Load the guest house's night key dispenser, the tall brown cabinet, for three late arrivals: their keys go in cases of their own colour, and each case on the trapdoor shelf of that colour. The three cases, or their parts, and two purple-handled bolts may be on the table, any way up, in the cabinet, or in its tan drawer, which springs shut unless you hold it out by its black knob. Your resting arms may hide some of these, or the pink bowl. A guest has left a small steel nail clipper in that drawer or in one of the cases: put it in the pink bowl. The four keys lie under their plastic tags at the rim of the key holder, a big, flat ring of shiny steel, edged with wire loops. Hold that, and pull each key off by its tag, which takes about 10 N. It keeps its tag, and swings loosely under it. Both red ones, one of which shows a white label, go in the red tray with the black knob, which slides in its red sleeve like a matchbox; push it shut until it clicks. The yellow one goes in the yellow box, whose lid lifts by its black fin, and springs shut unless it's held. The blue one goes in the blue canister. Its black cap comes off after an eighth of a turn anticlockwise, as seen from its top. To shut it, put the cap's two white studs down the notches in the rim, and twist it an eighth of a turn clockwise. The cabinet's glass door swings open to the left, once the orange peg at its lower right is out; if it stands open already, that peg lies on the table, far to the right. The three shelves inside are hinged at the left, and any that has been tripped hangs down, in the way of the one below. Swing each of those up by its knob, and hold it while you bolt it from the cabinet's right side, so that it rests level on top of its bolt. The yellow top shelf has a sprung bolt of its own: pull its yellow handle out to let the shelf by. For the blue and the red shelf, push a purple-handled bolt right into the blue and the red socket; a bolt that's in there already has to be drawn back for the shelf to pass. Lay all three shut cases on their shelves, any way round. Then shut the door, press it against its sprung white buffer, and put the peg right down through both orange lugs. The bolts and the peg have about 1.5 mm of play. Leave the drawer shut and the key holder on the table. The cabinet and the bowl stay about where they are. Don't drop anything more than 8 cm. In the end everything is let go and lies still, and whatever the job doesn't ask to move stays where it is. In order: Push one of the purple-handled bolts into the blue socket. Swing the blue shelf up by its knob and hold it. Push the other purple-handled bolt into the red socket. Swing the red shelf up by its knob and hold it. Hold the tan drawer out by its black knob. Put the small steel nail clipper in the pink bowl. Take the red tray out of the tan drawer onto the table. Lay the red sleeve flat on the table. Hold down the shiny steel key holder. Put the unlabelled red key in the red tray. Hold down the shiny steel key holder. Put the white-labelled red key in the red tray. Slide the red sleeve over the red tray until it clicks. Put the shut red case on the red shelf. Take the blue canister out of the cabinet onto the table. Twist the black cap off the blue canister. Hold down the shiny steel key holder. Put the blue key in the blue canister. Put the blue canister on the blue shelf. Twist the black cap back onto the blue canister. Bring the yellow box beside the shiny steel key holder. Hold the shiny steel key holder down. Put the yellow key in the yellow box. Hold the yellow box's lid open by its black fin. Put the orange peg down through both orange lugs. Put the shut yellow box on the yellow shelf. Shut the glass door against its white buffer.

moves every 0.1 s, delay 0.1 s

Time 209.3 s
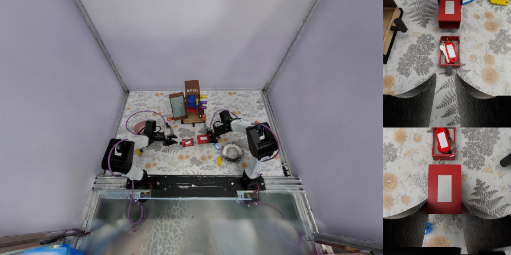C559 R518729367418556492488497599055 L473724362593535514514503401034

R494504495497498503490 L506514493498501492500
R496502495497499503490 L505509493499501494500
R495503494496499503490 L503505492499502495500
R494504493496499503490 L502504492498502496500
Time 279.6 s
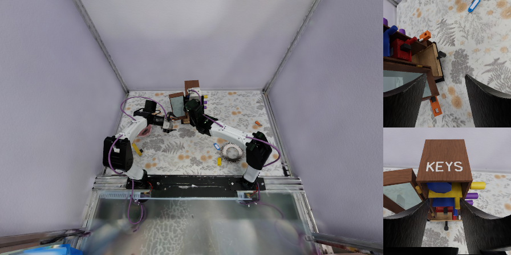C559 R498667400494515599600500506057 L475698377591542505482550415069

R498498499
R498498499
R498498499
R498498499
R498498499
R498498500
R498499499
R498499500
R498499500
R498499500
R498499500
R498499500
R498499500
R498499500
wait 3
R500499502504496501500
R502499504507492502500
R502499504509489502500
R501495505511487502500
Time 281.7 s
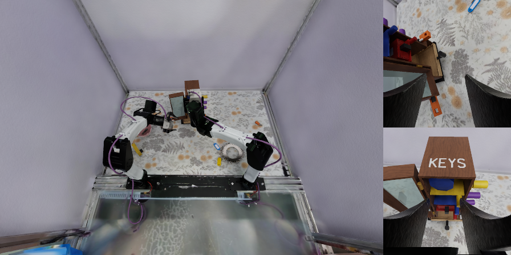C559 R497669399489513599599500511057 L475698377591542505482550415069

R500493508512487502500
R499494508512487502500
R496490510510490503500
R495488513508493503500
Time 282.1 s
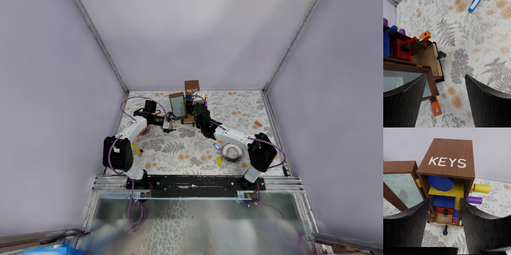C559 R498670400479506598598500521057 L475698377591542505482550415069

R495489511506496502500
R497494513504498501500
R498498514
R498499515
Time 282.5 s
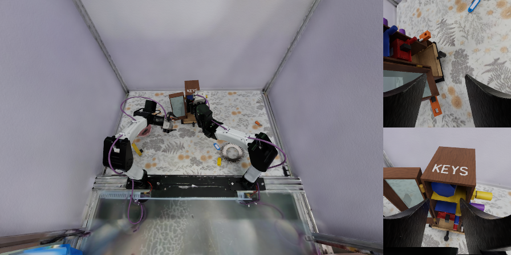C559 R497667401474501596596502526057 L475698377591542505482550415069

R496500514
R492500512502500499500
R490500510
R488500509501499499500
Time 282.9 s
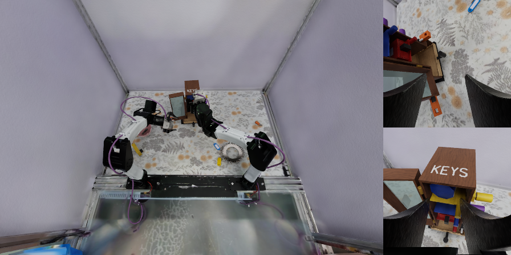C559 R497668403474502596596501526057 L475698377591542505482550415069

R490500508
R493500508
R494502507
R494503507
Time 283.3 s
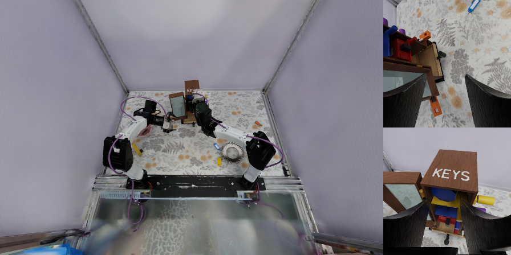C559 R496667403474501596596501526057 L475698377591542505482550415069

R495503506
R497502504
R499499503
R500499503
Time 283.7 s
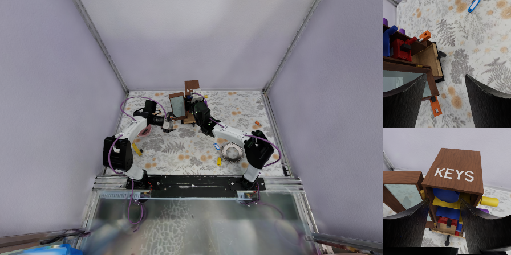C559 R495668404473501596596501527057 L475698377591542505482550415069

R499499503
R500499503
R499499502
R500499503
R499499502
R500499503
R500499503
R500499503
R499499502
R499499502
R499499502
R500499502
R500499503
R500499502
R500499502
R499499502
R500499502
R500499502
R502502498
R504505493
R509504495
R513504497
R514500498
R512499498
R511499498
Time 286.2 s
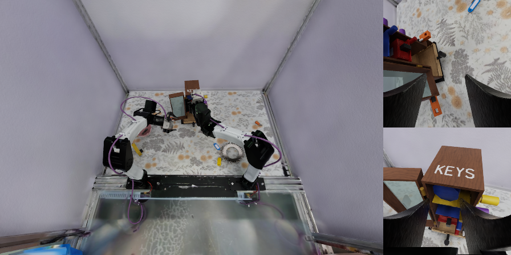C559 R495669404472502596596500528057 L475698377591542505482550415069

R508497501
R506494504
R505495506
R505495508
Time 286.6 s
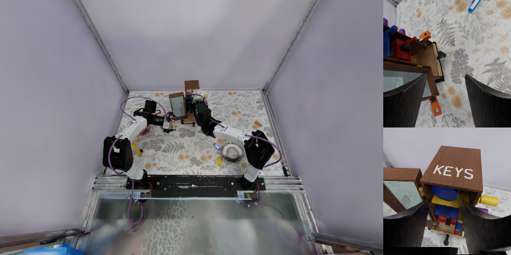C559 R495669404472502596596500528057 L475698377591542505482550415069

R504495507
R504497505
R504497505
R504497505
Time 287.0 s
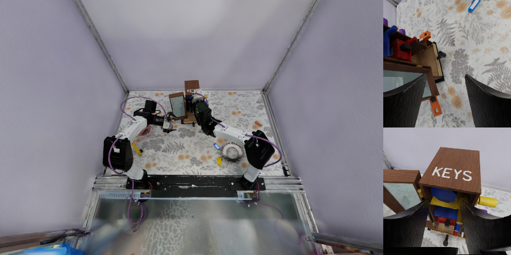C559 R496668405472502596596500528057 L475698377591542505482550415069

R504497505
R504497505
R504497505
R504497505
R504499501
R503500497
R503501495
R503503492
R505503492500501500500
R506501492
R506498492
R507498493
R507498493
R507497495
R506495497501501501500
R506495496
R506495496
R506496496
R507496496
R507495497
R506495496
R506495496
R507496497
R507495497
R507495496
R507496496
R507496497
R507495497
R507495496
R507495497
R507496496
R507495496
R507495496
R507495497
R507495497
R507496496
R507496496
R507495497
R507495497
R507495496
R507495497
R507495497
R507495496
R507495497
R507496497
R507495496
R507495496
R507496497
R507495497
R507495496
R507496497
R507495497
R507495496
R507495496
R507495497
R507496497
R507496497
R507496496
R507495496
R507495497
R507494492
R507493488
R507492486500501500500
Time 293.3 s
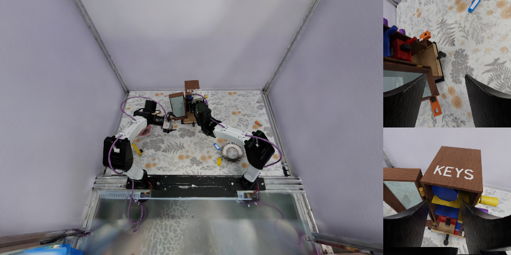C559 R495669404471502596596500529057 L475698377591542505482550415069

R507492489
R509494495500502500500
R510499501
R510501504500503500500
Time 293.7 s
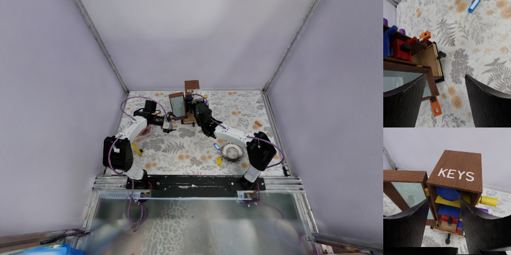C559 R495666402470500595595501530057 L475698377591542505482550415069

R509502505
R508502504
R508502504
R508502504
R507502503
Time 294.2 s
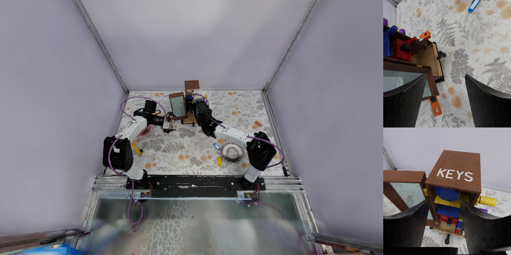C559 R495666402471500596596501529057 L475698377591542505482550415069

R506502502
R505502501
R504502501
R504502501
R504502501
R504502501
R504502501
R503502501
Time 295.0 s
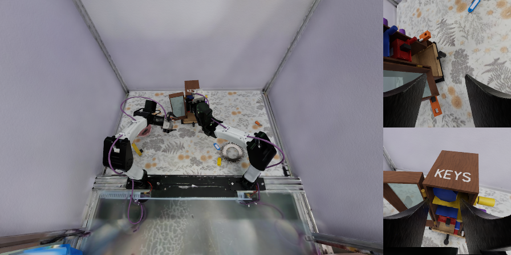C559 R496666403471500596596501529057 L475698377591542505482550415069

R502502500
R502503499
R502503499
R502503499
R502502499
R502502499
R502502499
R502502499
R502502499
R501502500
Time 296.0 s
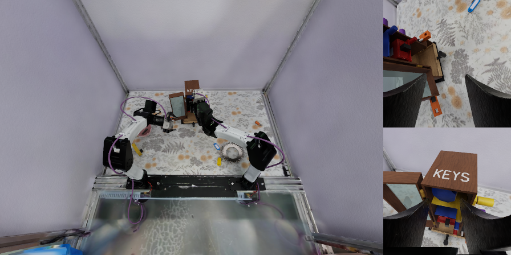C559 R496666403472500596596501528057 L475698377591542505482550415069

R501500500
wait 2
R501499503
R501499506
R501499506
